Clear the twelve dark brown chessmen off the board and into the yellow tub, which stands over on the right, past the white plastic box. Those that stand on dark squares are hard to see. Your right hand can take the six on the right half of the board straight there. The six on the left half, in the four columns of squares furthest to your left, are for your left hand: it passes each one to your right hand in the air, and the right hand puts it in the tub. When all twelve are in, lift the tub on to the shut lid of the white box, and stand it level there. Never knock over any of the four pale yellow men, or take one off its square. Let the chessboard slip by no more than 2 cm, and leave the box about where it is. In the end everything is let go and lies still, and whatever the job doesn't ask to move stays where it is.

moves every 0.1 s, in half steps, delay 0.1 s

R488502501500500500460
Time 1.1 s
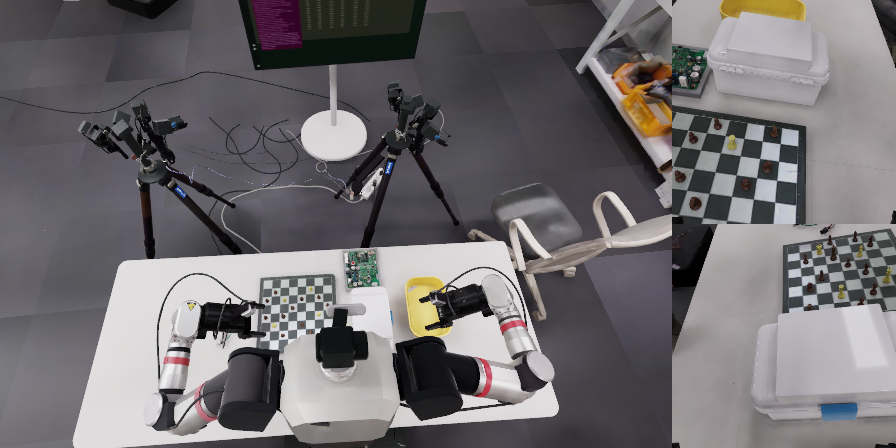C561 R571806325419557485494518598086e619752273 L436806318584553506517485402087e390768250

R476504504500500500460
R447510506500500498460e505482514
R425514507500502496478e507478519
R400520501499504488491
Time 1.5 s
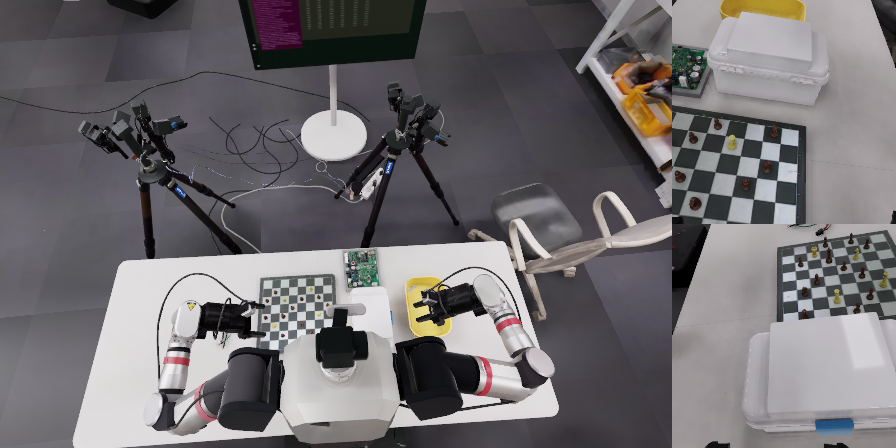C561 R560808326420558487496518598032e619751275 L436806318584553506517485402087e390768250

R381526504501506482500
R376528499504508478500
R378532495502510472500
R383536488502512470500
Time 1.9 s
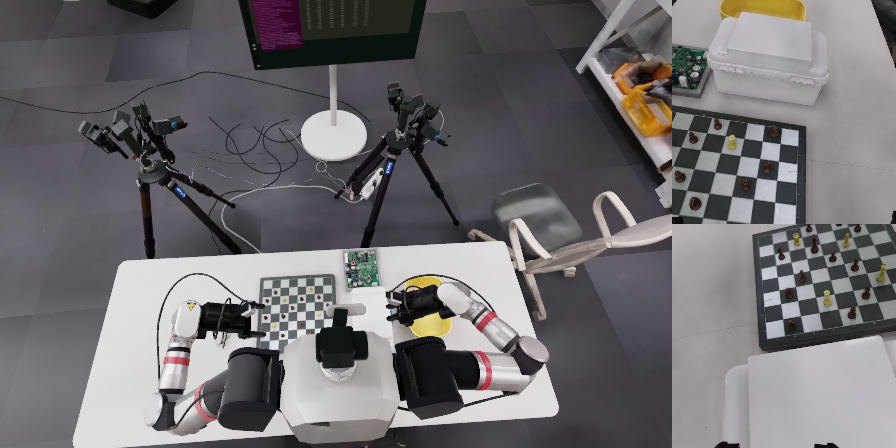C561 R536815327431572493509518598031e616754283 L436806318584553506517485402087e390768250

R383540488504512468500
R381550484505514464500
R379556485507516460500e377628574
R383564484507516462500e355616570
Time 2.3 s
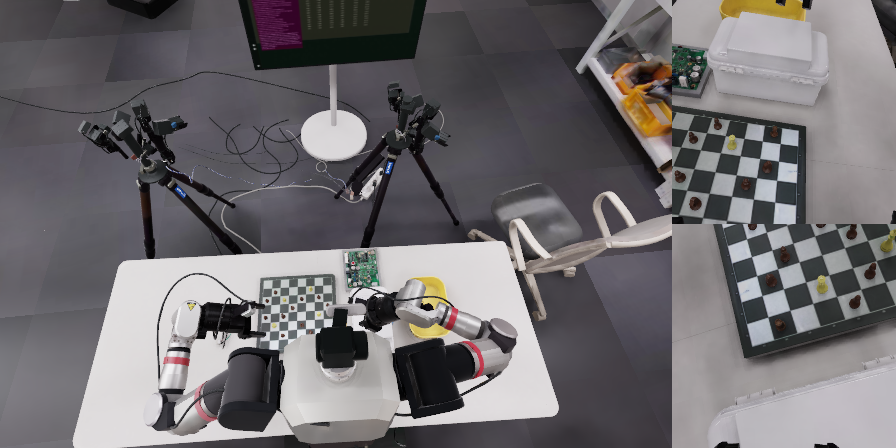C561 R514826324454589503526511596031e601770297 L436806318584553506517485402087e390768250

R393570480503514464500
R419586484500514466500
R429590487502512472500
R455584491501508482500e424514523
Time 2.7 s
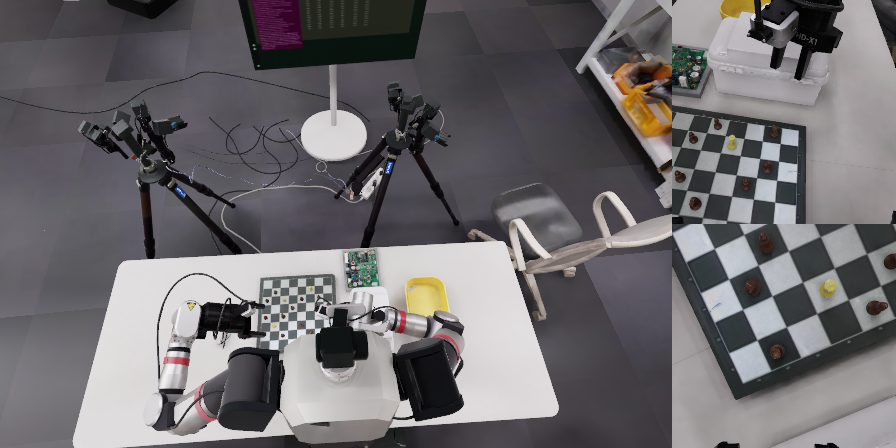C561 R495844322477597508539501592031e575786305 L436806318584553506517485402087e390768250

R468570496501502492500e456498523
R488550503
R492530501
R498514502
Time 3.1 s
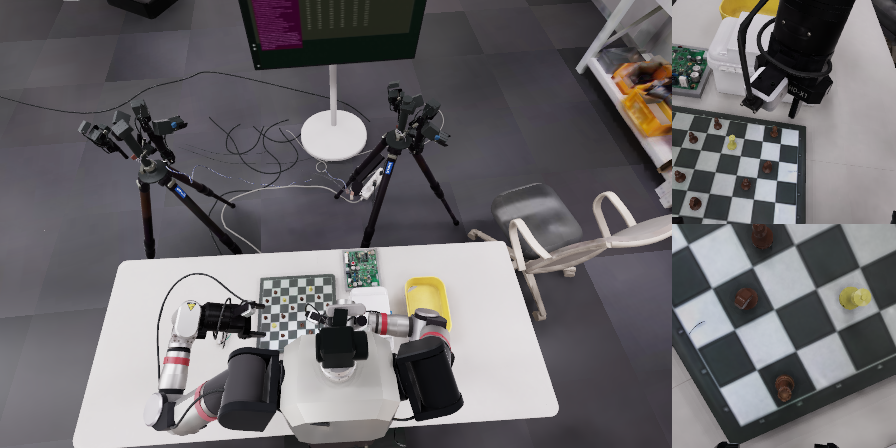C561 R491855322481598509540500591031e566787307 L436806318584553506517485402087e390768250

R500504498e499494508
Re499494510
hold
hold
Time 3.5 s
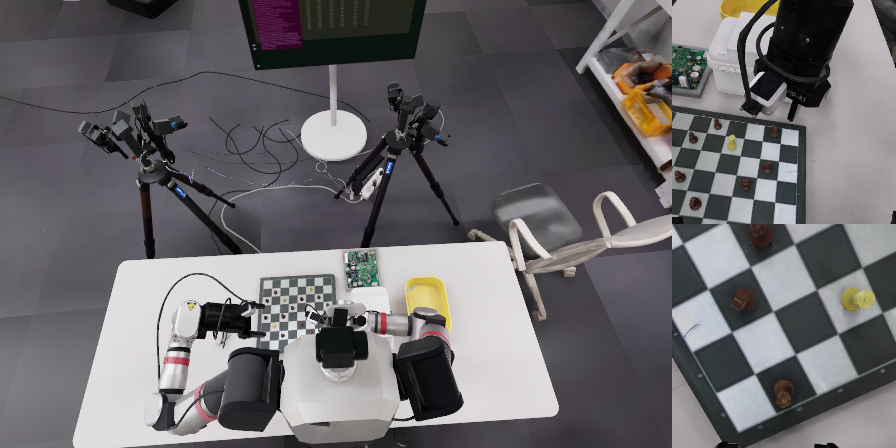C561 R491855321481598509540500592031e566787308 L436806318584553506517485402087e390768250

hold
R500506500
R498514502
R496530502
R494542504e486500505
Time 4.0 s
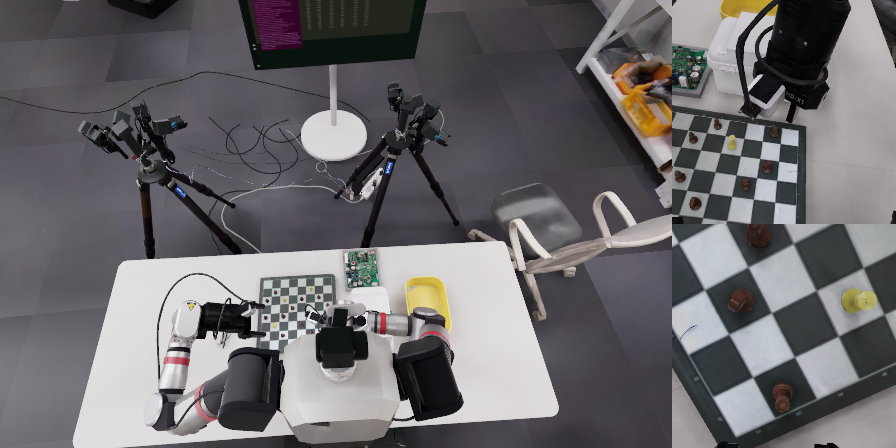C561 R490858322480598509540500592031e565787308 L436806318584553506517485402087e390768250

R496544502e484500505
R494538504
R494530502
R496524502
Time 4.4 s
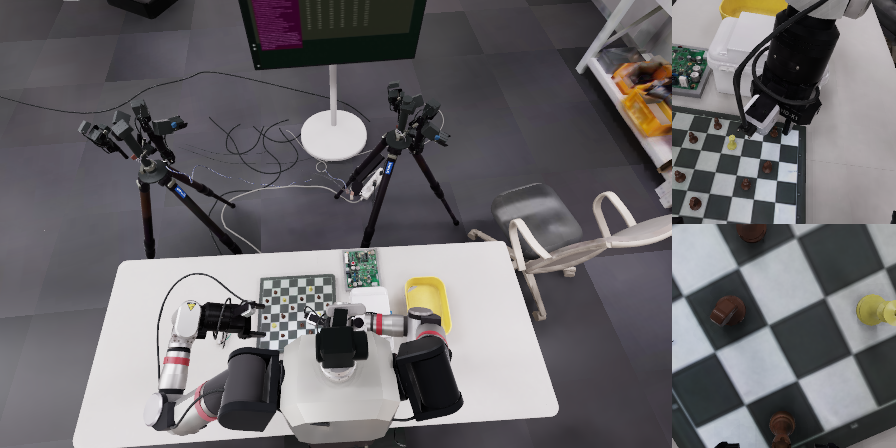C561 R489866323481598509540500592031e562788308 L436806318584553506517485402087e390768250

R498516500
R498510500
R500508500500500500469
R500504498500500500469
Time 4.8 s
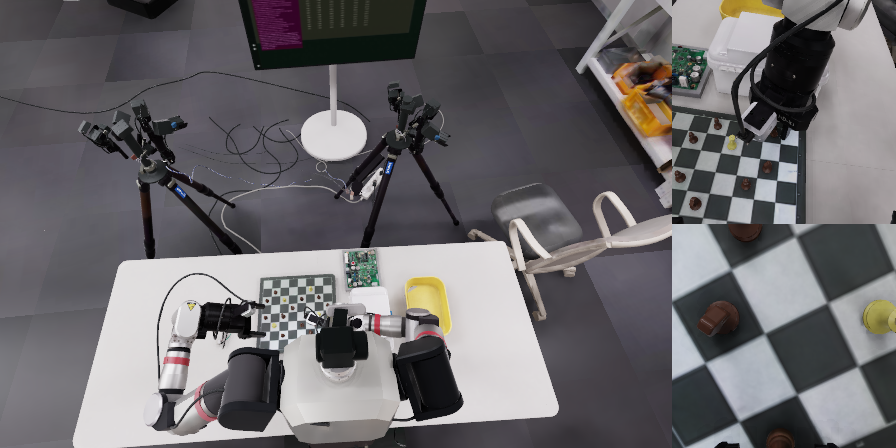C561 R489869323481598509540500591016e561788307 L436806318584553506517485402087e390768250

R500502498500500498484
R500502498500500498493
R500502498500500500493
R502502500500500500493
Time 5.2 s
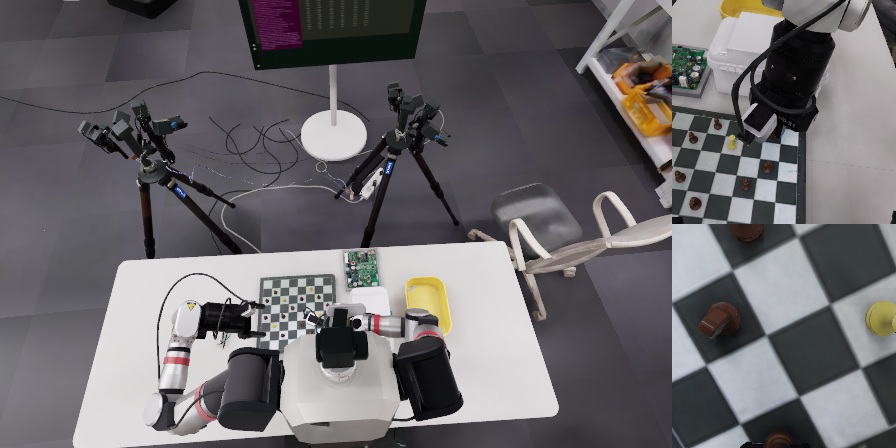C561 R488869323481598509540500592009e561788307 L436806318584553506517485402087e390768250

hold
hold
R502488500
R502474500
R504438502
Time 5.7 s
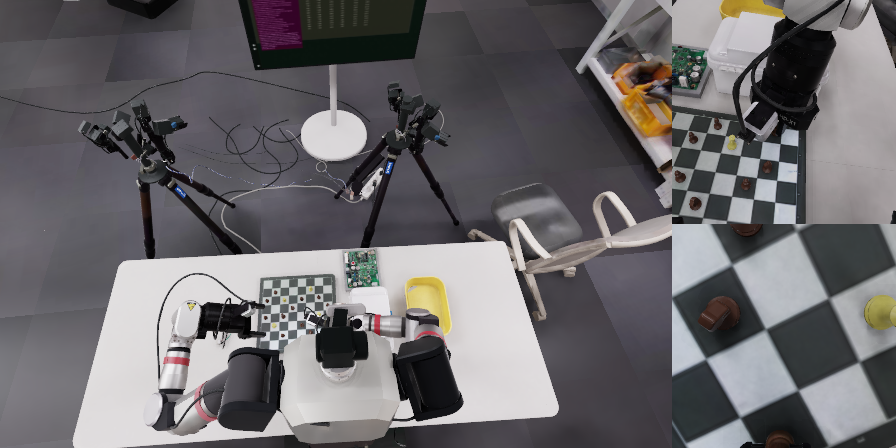C561 R489867322482598508540500592009e562787308 L436806318584553506517485402087e390768250

R508412505
R526390508500502500493
R543376509
R567382515500504500493e569440545
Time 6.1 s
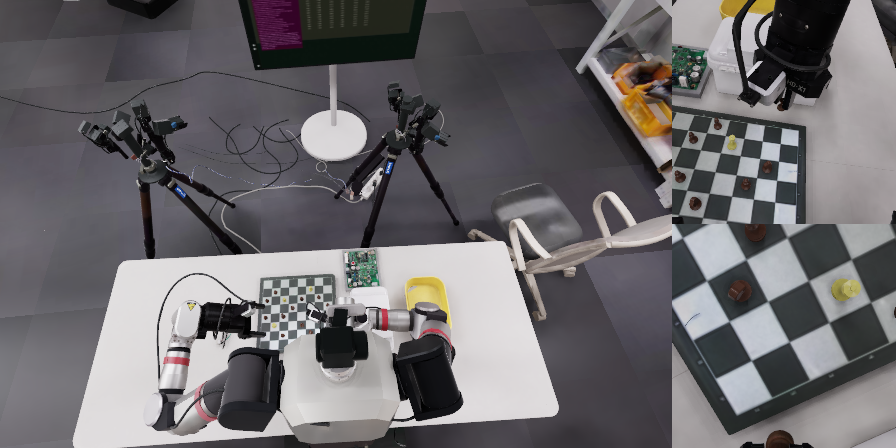C561 R496845322483598508541500591009e571781313 L436806318584553506517485402087e390768250

R585394514500506498492e581428542
R605414517502504496492
R613430516500506498492
R627454515498508498493
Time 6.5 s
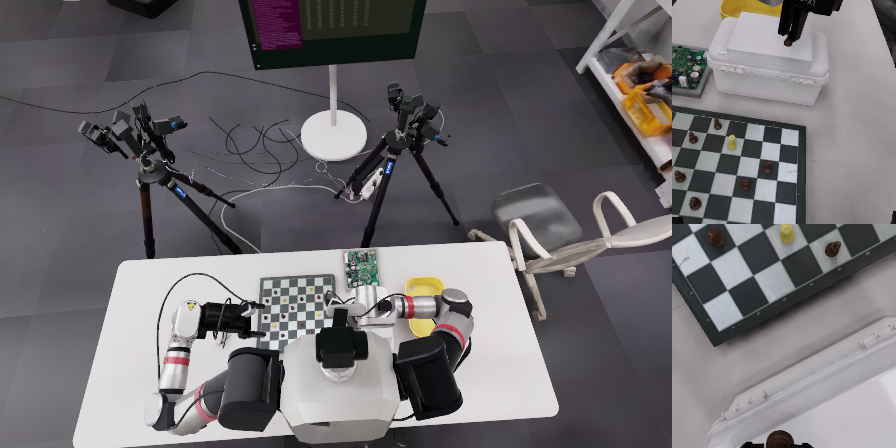C561 R518827325486599507545500589009e590766316 L436806318584553506517485402087e390768250

R631470515498506498493e615388466
R635490514498508496493e602382453
R637506516500506494492
R634530511498506494492
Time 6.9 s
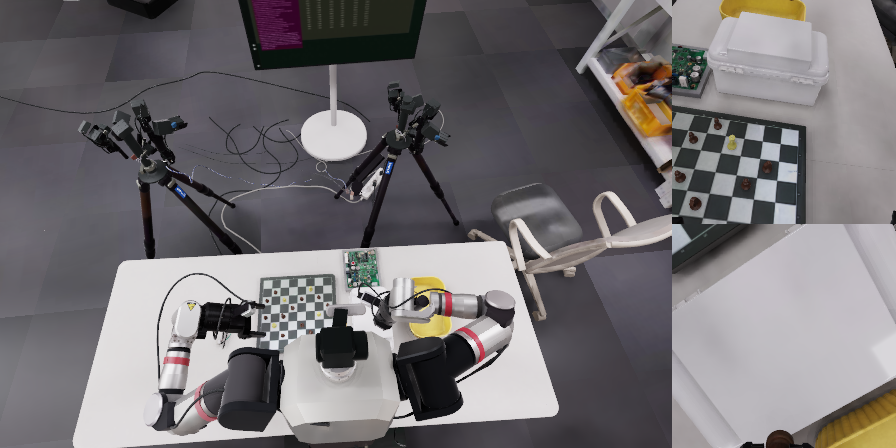C561 R546825328488599507549500587009e610747307 L436806318584553506517485402087e390768250

R630546511498508494492
R620566508496508496492
R610582506496508496492
R590600504498506496492
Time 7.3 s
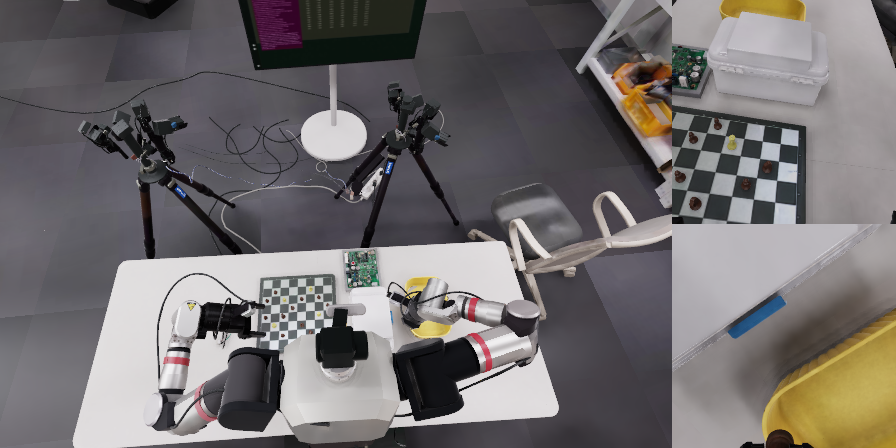C561 R571838331491599506553499585009e617739298 L436806318584553506517485402087e390768250

R574610503498504498492
R548606499e487576485
R530600498498504500492e481580485
R510580501
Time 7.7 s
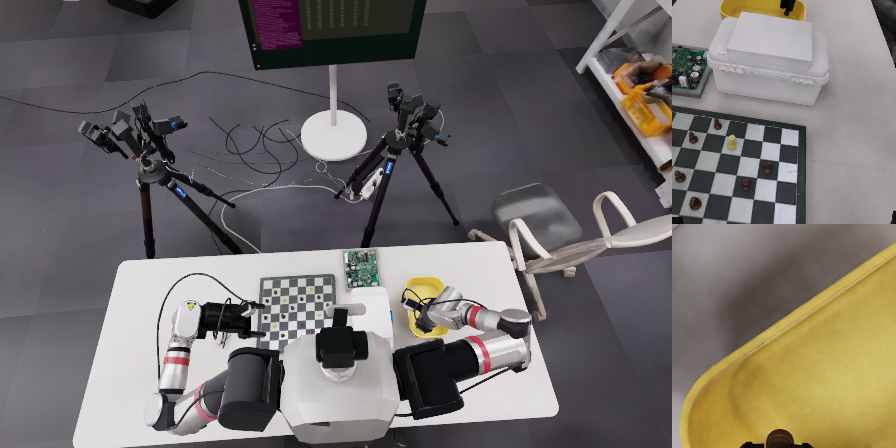C561 R583861331493600505555500584009e615749295 L436806318584553506517485402087e390768250

R504562502
R500542502
R498528502
R496512506502500500523
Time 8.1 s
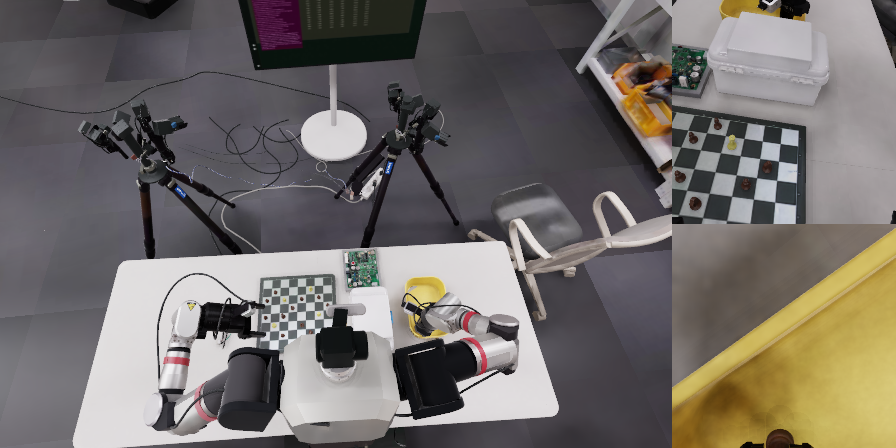C561 R585871331493600505555499583009e612758295 L436806318584553506517485402087e390768250

R494504504500500500523
R494500504500498502516
R494498504
R496498504
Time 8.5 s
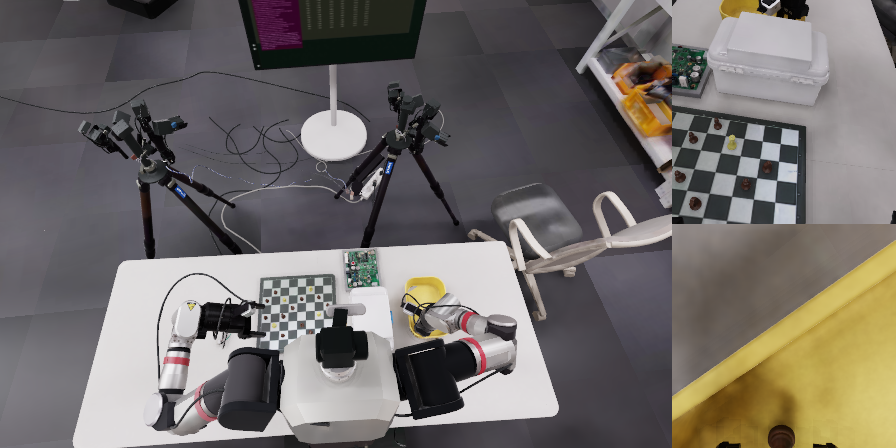C561 R584872331493600505555500584030e612759295 L436806318584553506517485402087e390768250

R498498504
R498498502
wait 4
R498486502
R498472502
R490440503
R480414503
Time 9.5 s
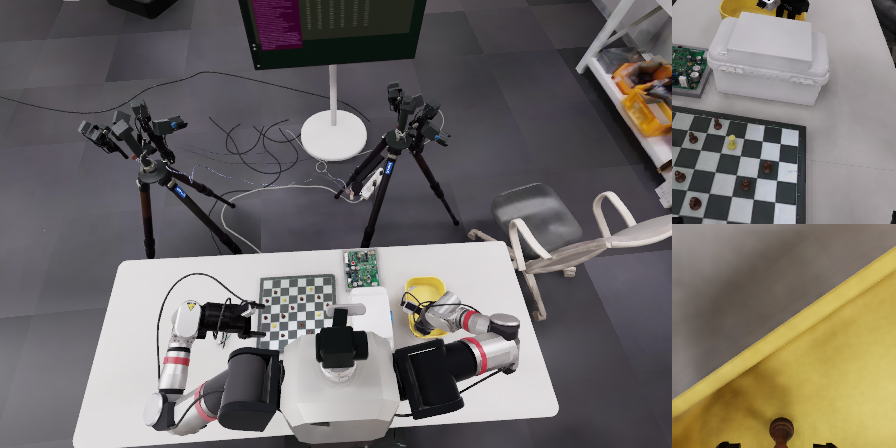C561 R583865331492600505555500583030e614754295 L436806318584553506517485402087e390768250

R453398509502498502500
R429390515504496502500
R404400521506496502500
R392414523504496504500
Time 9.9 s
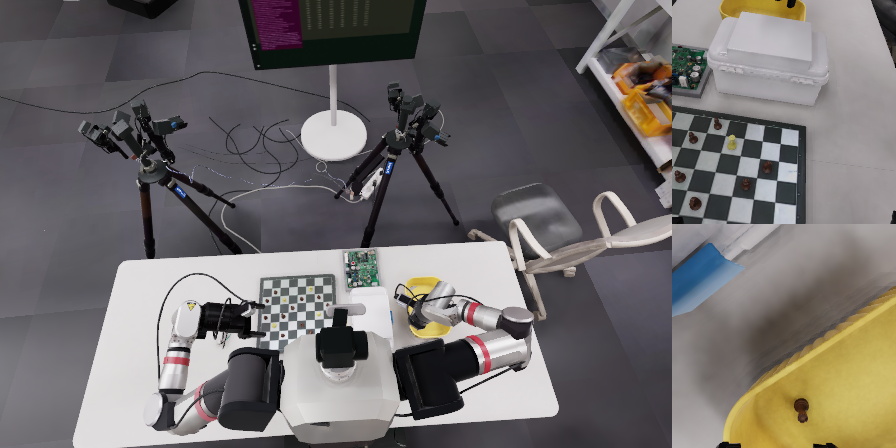C561 R569843334492599506555500584030e615747298 L436806318584553506517485402087e390768250

R376432523504494506500e470546534
R370444525504494506500e455564545
R362458526504496506500
R362470528506496504500
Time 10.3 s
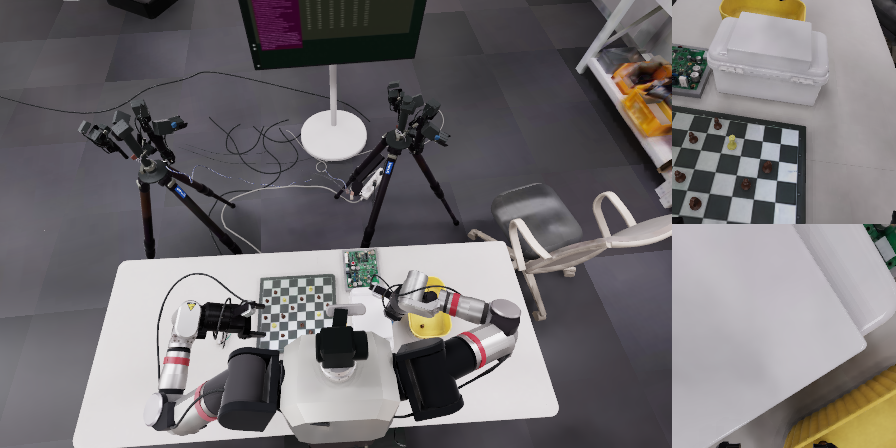C561 R542831338488599507552500585030e606756308 L436806318584553506517485402087e390768250

R360490526504494506500
R360504526504494506500
R364524527504496504500e387530564
R368542525e384518556
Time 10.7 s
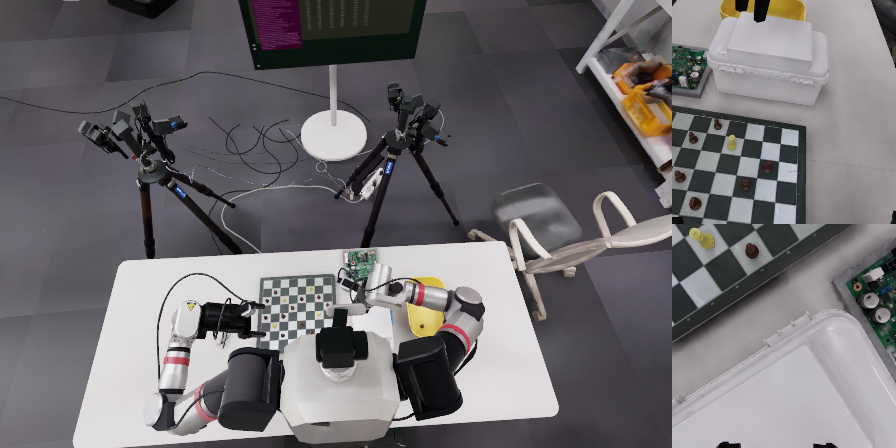C561 R513832344483598509550500587030e585767320 L436806318584553506517485402087e390768250

R388564526502496502500
R400582523
R435586515
R457578509
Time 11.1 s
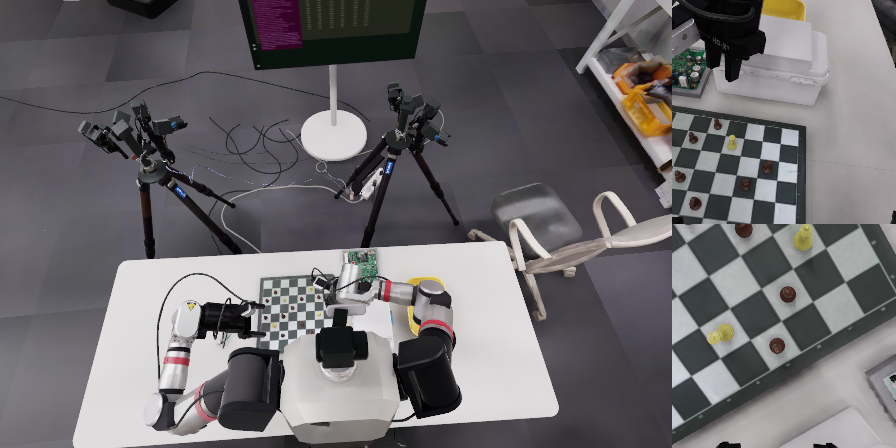C561 R492847349481598510548500588030e565773324 L436806318584553506517485402087e390768250

R481556507
R492538499
R498520500
R500508496
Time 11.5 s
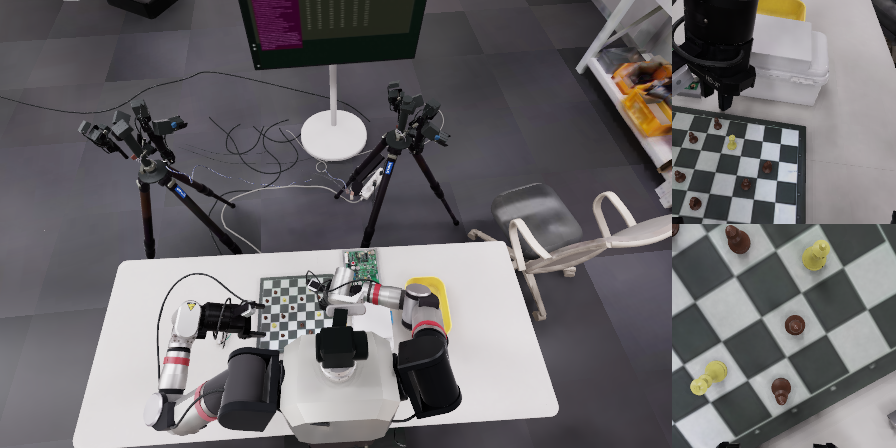C561 R489855350482598510549500587030e558776323 L436806318584553506517485402087e390768250

hold
hold
R500510498502498500500
R498516500
R498530500
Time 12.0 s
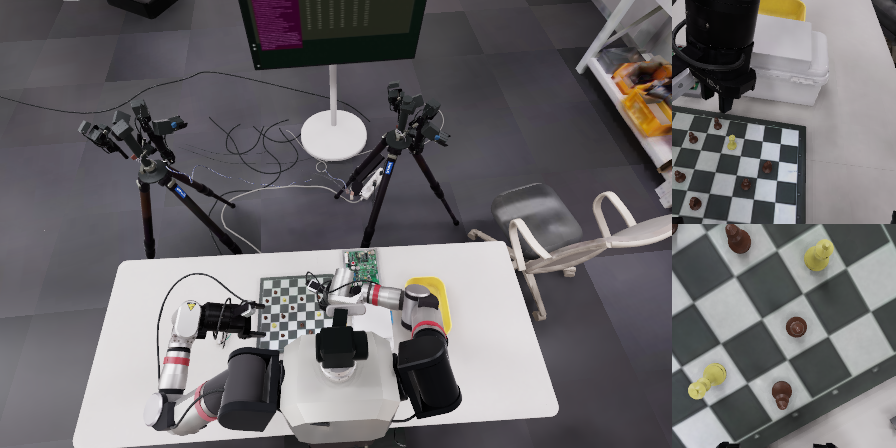C561 R489857350481598511548500588030e557777322 L436806318584553506517485402087e390768250

R494542502
R496544500
R494538502
R496532502
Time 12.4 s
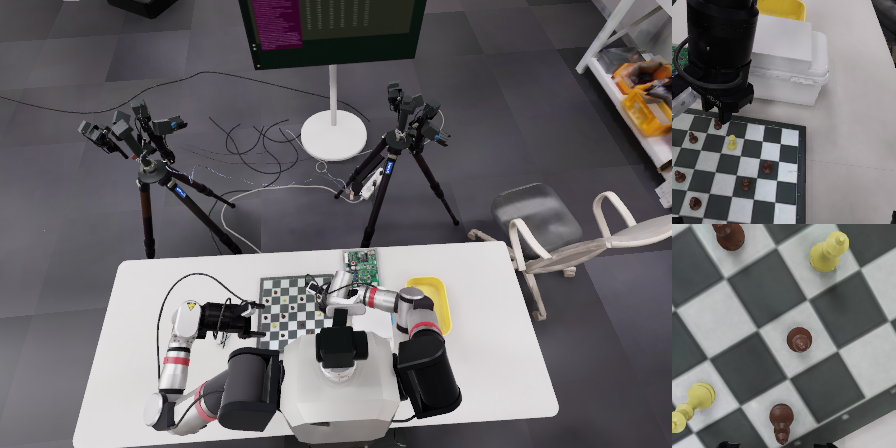C561 R488865351481598511548499588030e553779321 L436806318584553506517485402087e390768250

R496526500
R500518498
R500512498
R500506498498500500470
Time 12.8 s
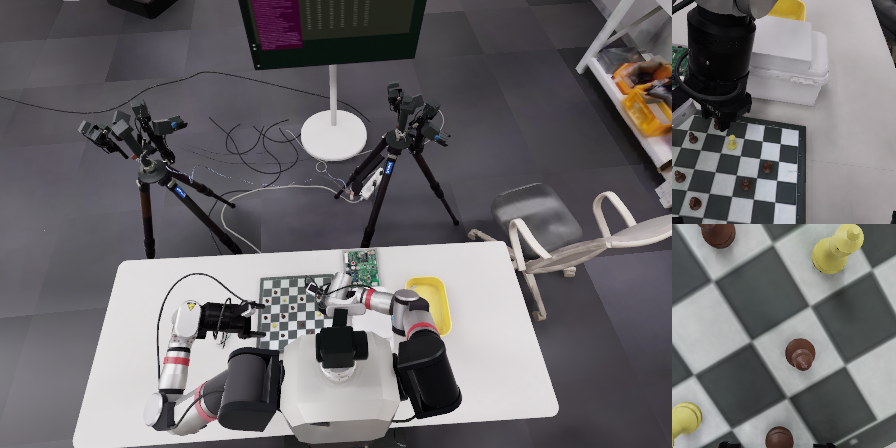C561 R487869351482598511548499588030e551779320 L436806318584553506517485402087e390768250

R498504496498500500470
R500502498500500500485
R500500500500500500490
R500502500500500500490
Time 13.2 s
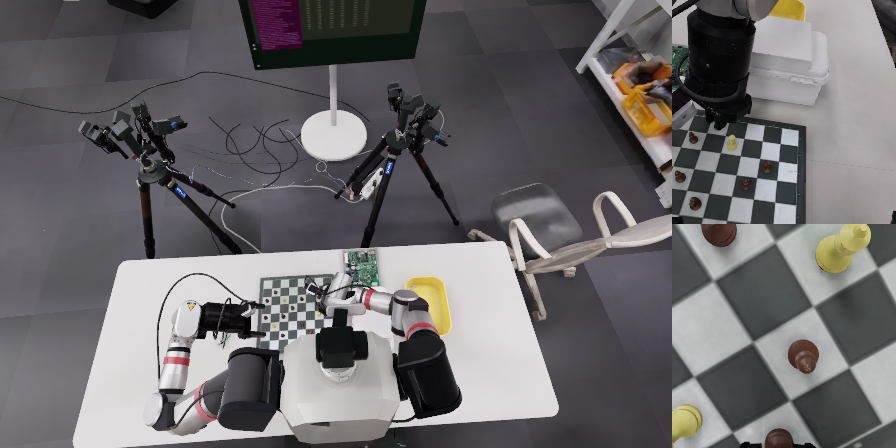C561 R487869351481598510548500588011e550779320 L436806318584553506517485402087e390768250

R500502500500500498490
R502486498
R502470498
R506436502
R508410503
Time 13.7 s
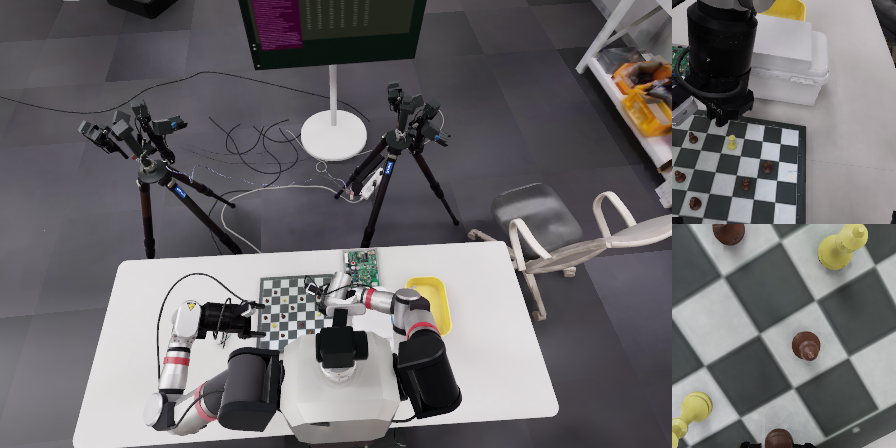C561 R488862350483598510548500588001e555777322 L436806318584553506517485402087e390768250

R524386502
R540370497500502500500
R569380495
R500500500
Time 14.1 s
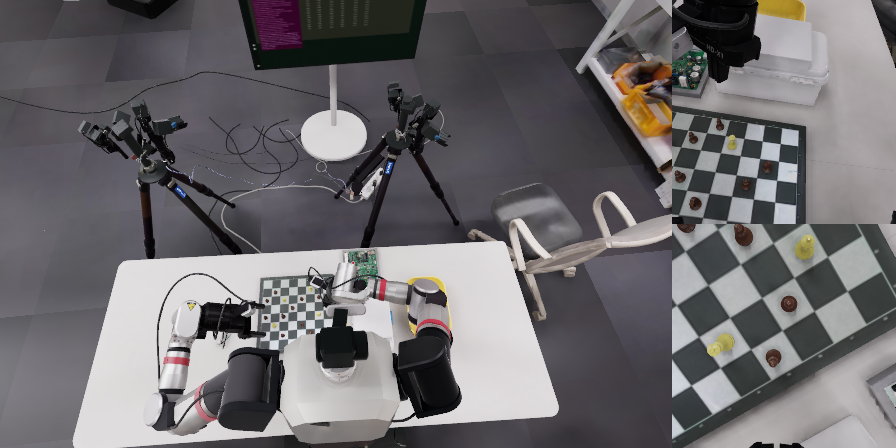C561 R497837349483598510548500588000e565771326 L436806318584553506517485402087e390768250

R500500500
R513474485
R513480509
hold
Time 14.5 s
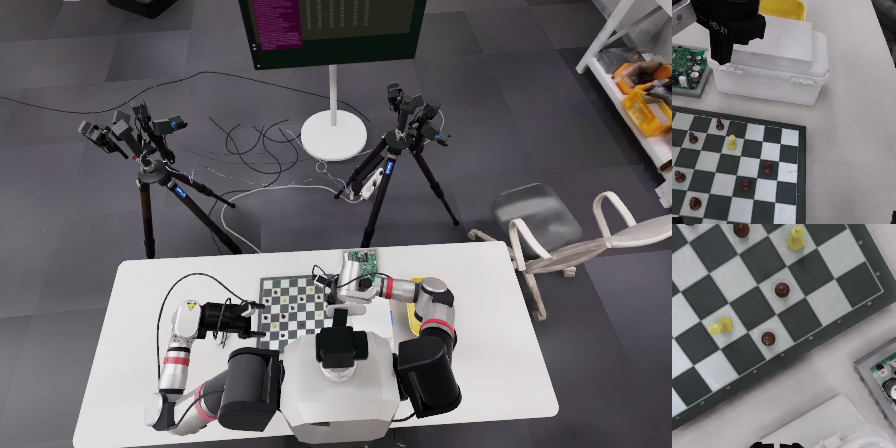C561 R497838349483598510549500587000e568770326 L436806318584553506517485402087e390768250

hold
R494508500500500500530
R490518499500500500530
R482542499500498502520
R476562498e470512498
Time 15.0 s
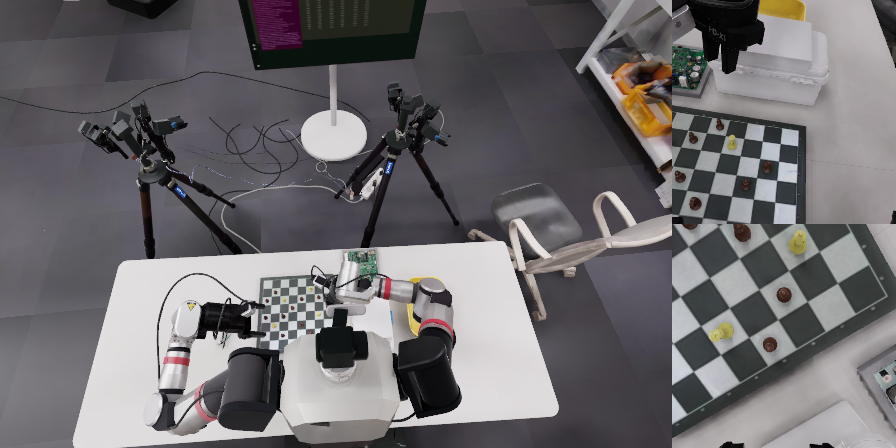C561 R494842349482598510548500588030e566771326 L436806318584553506517485402087e390768250

R476566494e464514495
R476560498
R482544497
R492528495
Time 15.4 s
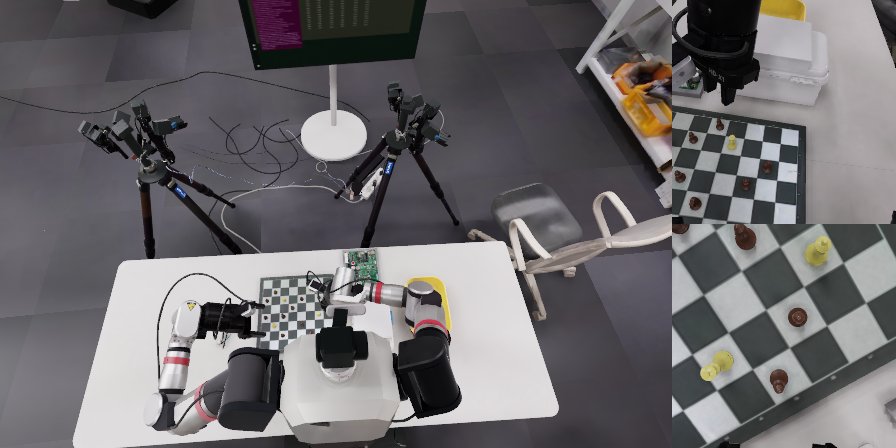C561 R490854349482598510548500588030e560774324 L436806318584553506517485402087e390768250

R496512500
R500504500
hold
hold
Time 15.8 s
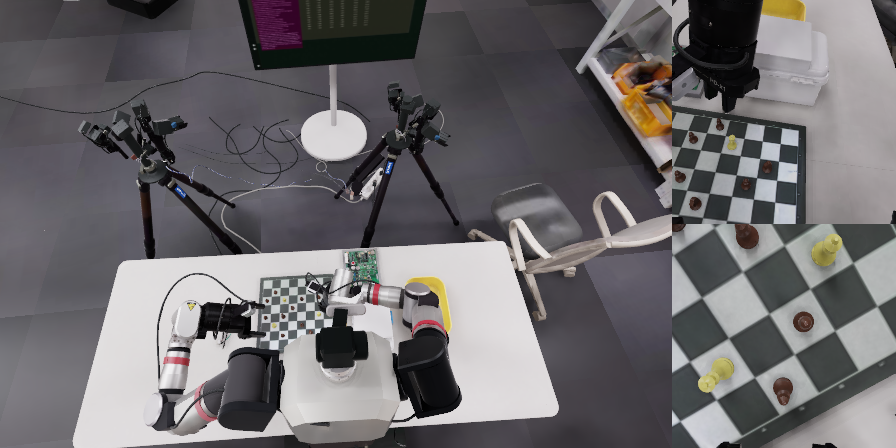C561 R489855349482598510548500588030e558775324 L436806318584553506517485402087e390768250

R500508500
R498516500
R494530500
R492542501
R494544502
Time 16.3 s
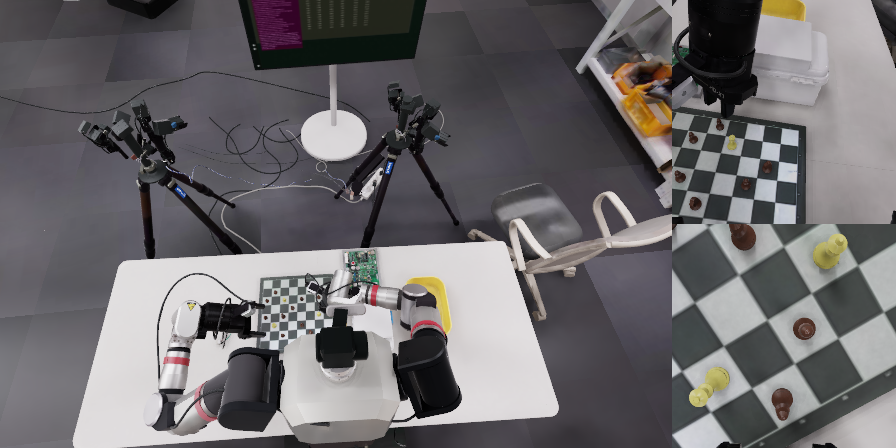C561 R488861349482598510548500588030e556777323 L436806318584553506517485402087e390768250

R496540502
R496530500
R496524500
R498518500
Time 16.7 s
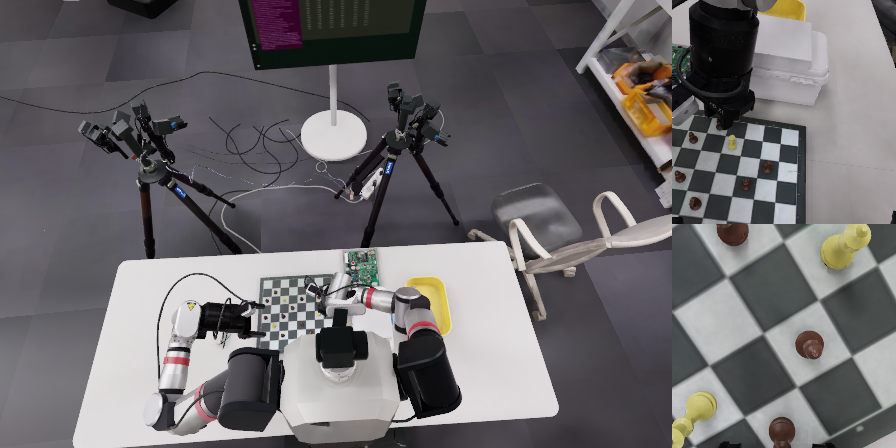C561 R487867350482598510548500588030e552778321 L436806318584553506517485402087e390768250

R500512498
R500506498500498500471
R500504498500498500471
R500502498500500500485
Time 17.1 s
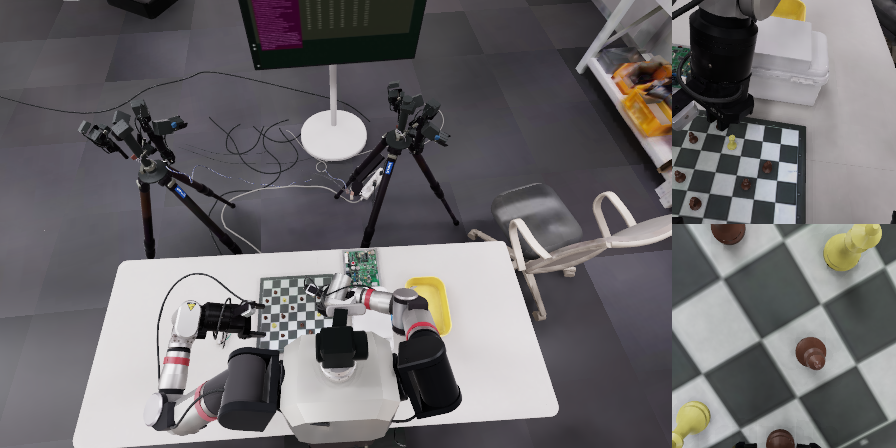C561 R487869350482598510547500588011e550779320 L436806318584553506517485402087e390768250

R500502498500500500491
R500502498500500500491
R500502498500500500491
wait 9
R502488498
R502474498
R504444502
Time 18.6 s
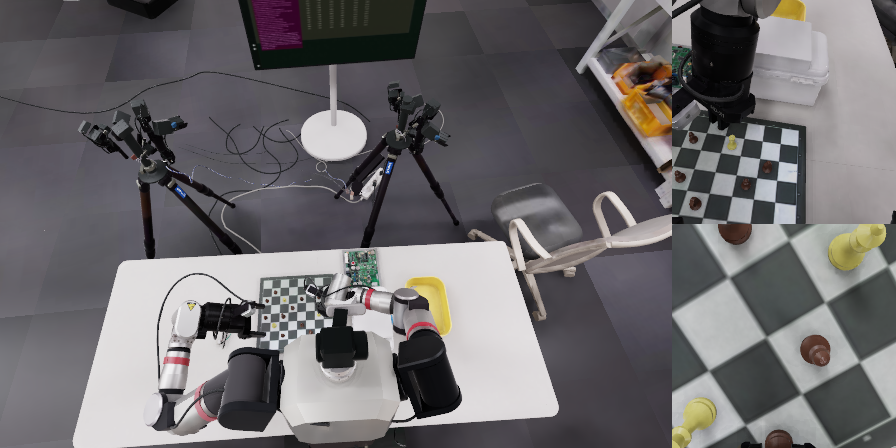C561 R487867349482598509547500588011e553778321 L436806318584553506517485402087e390768250

R506418504
R518394503
R532378500500502500491
R554380500
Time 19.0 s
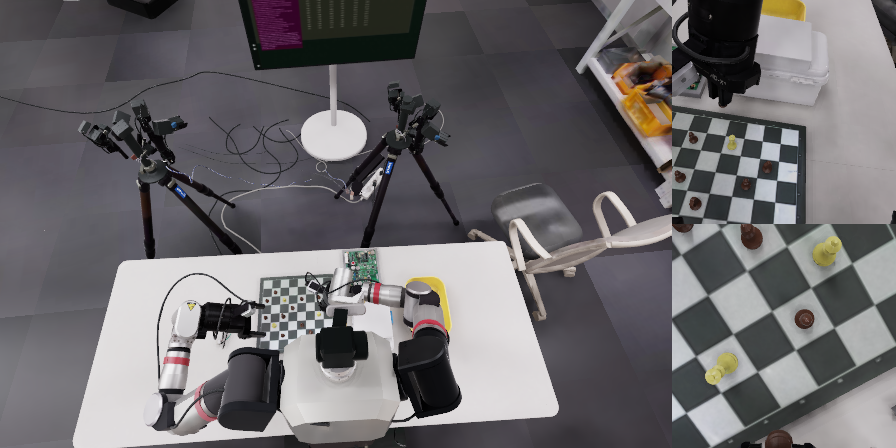C561 R492846348483598509548500588011e564772325 L436806318584553506517485402087e390768250

R573390495500502498491
R597416491
R611432490500502498491
R628462483e612428480
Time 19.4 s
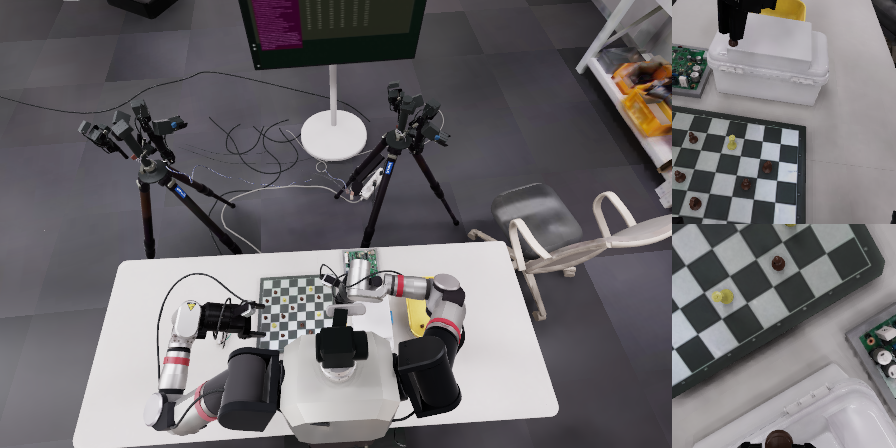C561 R511828346485598508549500587011e582761325 L436806318584553506517485402087e390768250

R628480481498504496490e611422466
R634502479498504494491
R630516479498504496491
R630528479498504496491
